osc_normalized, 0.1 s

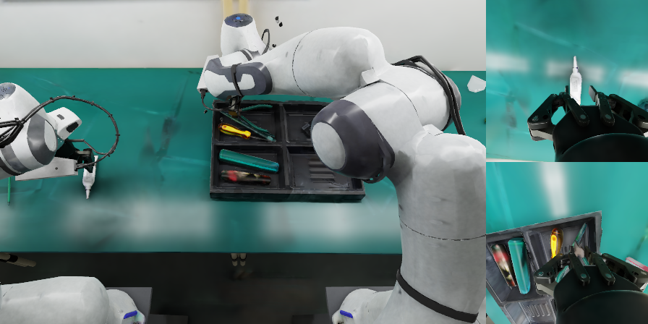R 625 12 50, -2 4 -100, 98 -18 -3, 29. L 396 472 60, 1 -1 -100, -12 99 -1, 52. Camera 2 -6 847, 47 -1 -88, 0 -100 1

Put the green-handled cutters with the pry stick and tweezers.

[-0.005, -0.003, -0.003, 0.000, 0.000, 0.000, 1.00, 0.000, 0.000, 0.000, 0.000, 0.000, 0.000, -0.17]
